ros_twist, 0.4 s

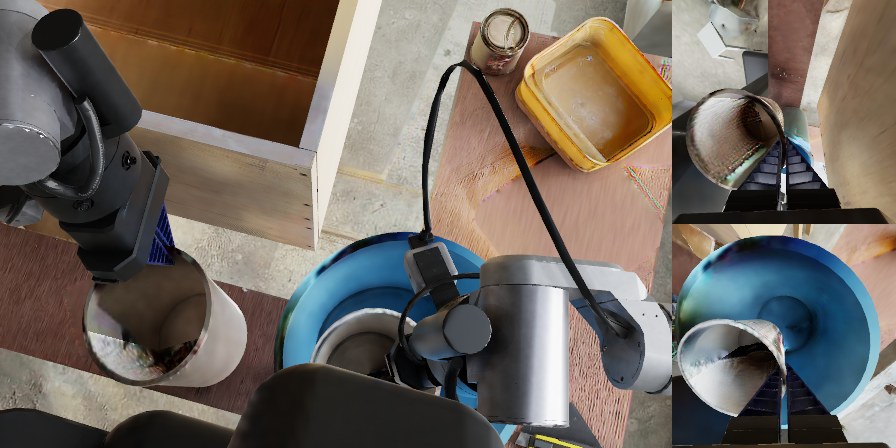R 204 -86 233, 3 17 -99, 53 -84 -13, 8. L 224 200 337, -19 -20 -96, 97 12 -22, 8. Camera 133 2 1083, 22 6 -97, 26 -97 0

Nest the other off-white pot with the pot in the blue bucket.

right_twist: {linear: {x: 0.000, y: -0.009, z: -0.106}, angular: {x: -0.02, y: 0.01, z: 0.00}}
right_gripper: {position: 0.000}
left_twist: {linear: {x: 0.000, y: 0.000, z: 0.000}, angular: {x: 0.00, y: 0.00, z: 0.00}}
left_gripper: {position: 0.000}
